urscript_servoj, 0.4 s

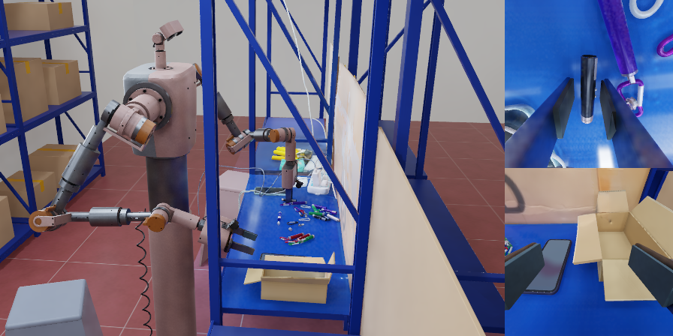R joints 60 -74 -80 -121 20 23 1, 371 -407 115, 94 1 -34, 1 -100 -3, 78. L joints -121 -87 144 -90 -27 105 -48, 470 184 12, 0 -1 -100, -15 -99 1, 25. Camera 518 -1777 867, -10 93 -34, 99 10 0
servoj([1.0542, -1.2838, -1.3978, -2.1199, 0.3552, 0.4016, 0.0116]) # right
rq_move(0) # right
servoj([-2.1093, -1.5161, 2.5069, -1.5642, -0.4772, 1.8260, -0.8315]) # left
rq_move(175) # left

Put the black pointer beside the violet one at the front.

servoj([-2.1105, -1.5170, 2.5105, -1.5618, -0.4705, 1.8305, -0.8293]) # left
rq_move(220) # left
